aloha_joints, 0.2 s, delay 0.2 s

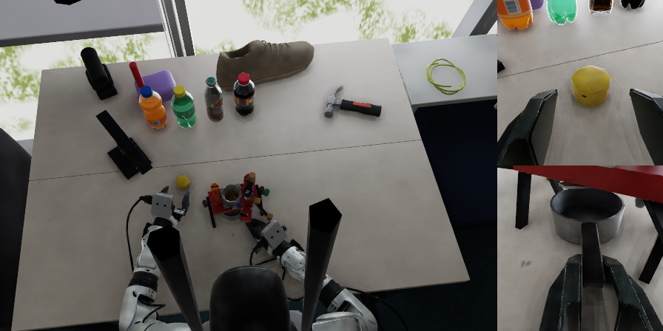R joints -13 -27 39 -3 25 4 0, 306 -13 16, 74 62 -25, 65 -76 1, 13. L joints -27 41 -21 20 -40 2 -7, 405 183 40, 92 -29 -26, -30 -95 0, 54. Camera -27 12 1047, 44 -3 -90, -8 -100 -1
[-0.466, 0.709, -0.368, 0.354, -0.693, 0.040, -0.116, 0.66, -0.225, -0.476, 0.678, -0.061, 0.439, 0.077, 0.007, 0.16]

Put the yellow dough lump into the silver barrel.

[-0.530, 0.615, -0.387, 0.451, -0.648, 0.027, -0.023, 0.68, -0.225, -0.476, 0.678, -0.061, 0.439, 0.077, 0.007, 0.00]
